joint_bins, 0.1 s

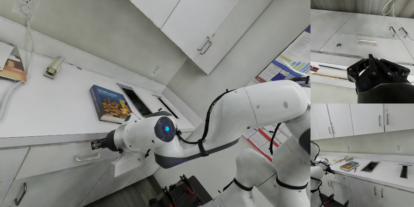R joints 79 33 -39 -127 -49 169 92, 483 368 -33, 54 -10 -83, -1 99 -12, 0. Camera 167 750 404, 48 -83 -30, -59 -56 58

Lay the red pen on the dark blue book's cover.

118 110 133 124 145 117 95 117
